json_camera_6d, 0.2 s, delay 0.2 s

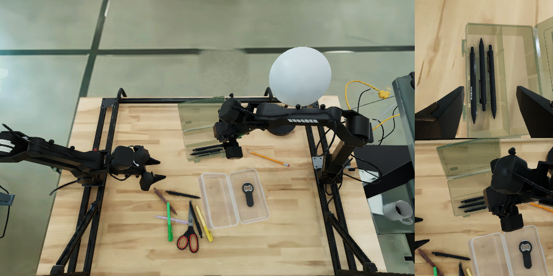R 44 6 955, -55 33 77, -15 -94 29, 45. L -189 126 1003, 81 14 57, -39 -59 71, 80. Camera 1005, 0 -43 -90
{"right": {"position": [0.044, 0.006, 0.955], "rotation": [-0.821, -0.043, -0.569, -0.152, -0.944, 0.292], "gripper": 0.045}, "left": {"position": [-0.189, 0.126, 1.003], "rotation": [-0.435, 0.795, 0.423, -0.391, -0.590, 0.707], "gripper": 0.080}}

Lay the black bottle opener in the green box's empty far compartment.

{"right": {"position": [0.070, 0.048, 0.951], "rotation": [-0.757, 0.215, -0.617, -0.440, -0.866, 0.237], "gripper": 0.045}, "left": {"position": [-0.189, 0.126, 1.003], "rotation": [-0.435, 0.795, 0.423, -0.392, -0.590, 0.706], "gripper": 0.080}}
